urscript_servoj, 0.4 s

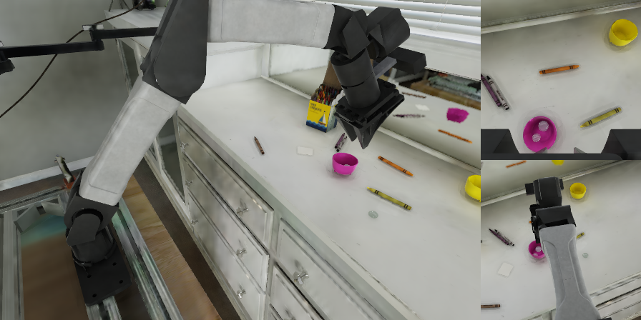R joints -16 128 122 -48 -1 -1, 521 -143 110, 57 -14 -81, -25 -97 -1, 31. Camera 30 -409 400, 48 68 -56, 82 -58 0
servoj([-0.2717, 2.2425, 2.1323, -0.8386, -0.0182, -0.0134])
rq_move(147)

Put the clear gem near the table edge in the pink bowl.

servoj([-0.4657, 2.2115, 1.9598, -0.8524, -0.0014, -0.0003])
rq_move(123)
